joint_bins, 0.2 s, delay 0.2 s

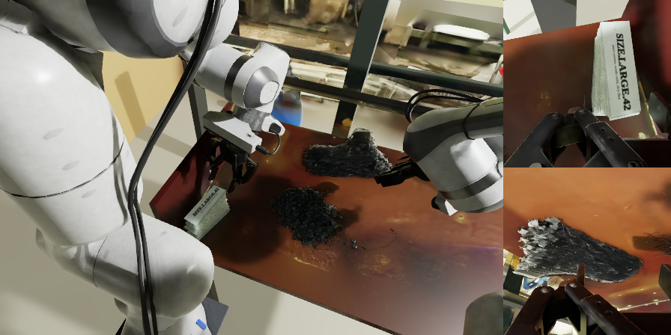R joints 101 -25 -92 -155 26 181 -76, 485 -111 128, 35 44 -83, -79 61 0, 73. L joints -2 1 -1 -145 10 114 2, 312 274 112, -50 20 -84, 25 96 8, 58. Camera -119 12 731, 61 25 -75, 37 -93 -1

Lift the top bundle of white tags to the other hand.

128 128 128 128 128 128 128 210 128 130 128 128 128 130 128 171
